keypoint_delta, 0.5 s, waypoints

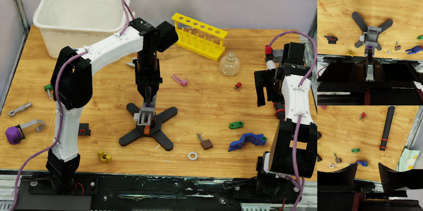R 350 1041 898, -8 82 56, 99 0 14, 67. L -32 1030 906, -1 99 12, 100 0 7, 12. Camera 1199, 0 77 64, 100 0 0

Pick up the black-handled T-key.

L501504499487500500510500502
